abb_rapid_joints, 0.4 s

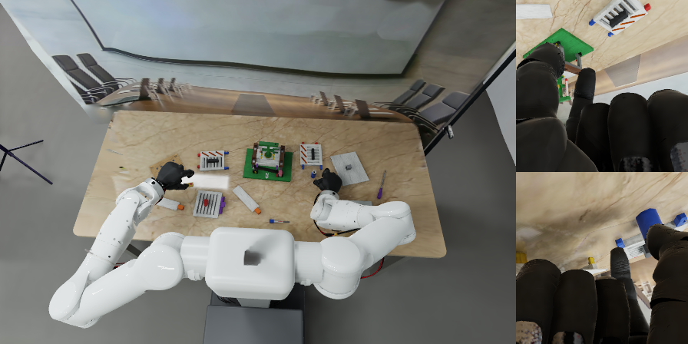R joints -30 -40 -30 -90 48 23 -69, 485 -274 38, 63 55 -55, -67 75 -1, 30, tips 6 -126 189, 9 -166 190, -3 -130 114, 11 -124 105, 25 -126 96. L joints 144 -33 -128 -129 38 -18 -6, 350 269 240, 8 -45 -89, 97 -17 17, 24, tips -14 140 200, -13 162 187, -25 138 99, -4 131 97, 12 130 94. Camera -166 -34 1308, 47 3 -88, 5 -100 -1
T_ROB_R: MoveAbsJ [-29.8,-40.0,-30.3,-90.1,48.4,23.2,-69.4], vmax, fine, tool0;
T_ROB_R: g_MoveTo 29.9;
T_ROB_R: Set_thumb [5.8,-126.5,188.6];
T_ROB_R: Set_index [8.9,-166.1,189.6];
T_ROB_R: Set_middle [-3.4,-130.3,114.1];
T_ROB_R: Set_ring [11.1,-123.9,105.2];
T_ROB_R: Set_little [25.0,-126.5,96.4];
T_ROB_L: MoveAbsJ [144.0,-32.6,-127.5,-129.1,37.8,-18.1,-5.7], vmax, fine, tool0;
T_ROB_L: g_MoveTo 24.1;
T_ROB_L: Set_thumb [-14.2,140.3,199.9];
T_ROB_L: Set_index [-13.3,161.9,187.4];
T_ROB_L: Set_middle [-24.7,138.2,98.8];
T_ROB_L: Set_ring [-3.8,130.5,97.4];
T_ROB_L: Set_little [11.7,129.6,93.7];

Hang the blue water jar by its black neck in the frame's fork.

T_ROB_R: MoveAbsJ [-31.0,-42.7,-29.8,-86.8,49.3,22.6,-69.2], vmax, fine, tool0;
T_ROB_R: g_MoveTo 32.8;
T_ROB_R: Set_thumb [6.7,-127.3,188.1];
T_ROB_R: Set_index [8.9,-166.0,189.6];
T_ROB_R: Set_little [24.9,-126.5,96.4];
T_ROB_L: g_MoveTo 25.9;
T_ROB_L: Set_thumb [-14.0,140.3,199.8];
T_ROB_L: Set_index [-13.3,161.8,187.3];
